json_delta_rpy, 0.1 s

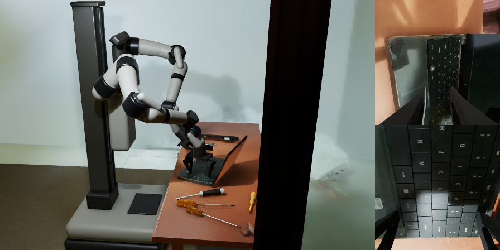R 382 -214 32, 3 -1 -100, 94 -35 3, 89. L 365 -41 73, 74 -12 -66, 62 -24 75, 27. Camera 477 -1756 823, -9 94 -34, 100 10 0

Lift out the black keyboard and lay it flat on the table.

{"right": {"position": {"x": -0.8, "y": 0.0, "z": -1.3}, "grip": 1.00}}
